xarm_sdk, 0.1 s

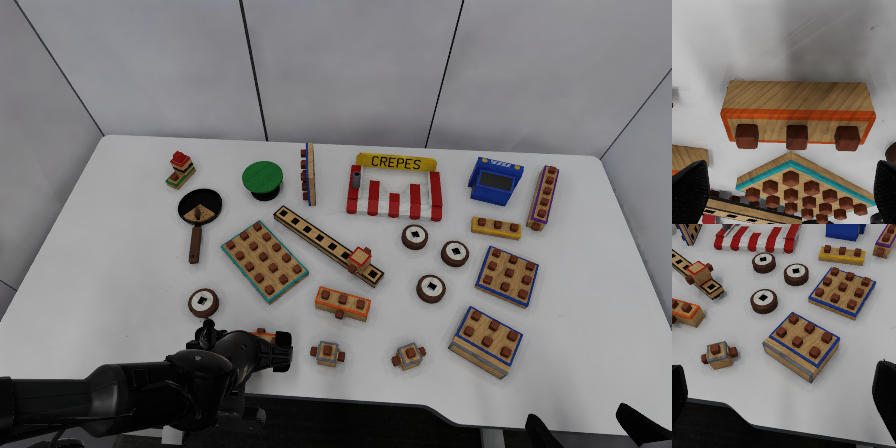R 103 -263 227, 82 21 -53, 19 -98 -10, 99. L 210 135 75, 51 -2 -86, -1 100 -3, 88. Camera 20 -8 695, 56 4 -83, 7 -100 0
right.set_servo_cartesian([103.0, -262.7, 226.9, -169.5, -57.3, 2.0])
right.set_gripper_position(850)
left.set_servo_cartesian([210.4, 135.4, 75.5, -178.1, 30.7, -178.7])
left.set_gripper_position(756)

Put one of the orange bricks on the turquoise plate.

left.set_servo_cartesian([212.4, 138.3, 65.3, -179.6, 30.2, -179.5])
left.set_gripper_position(753)
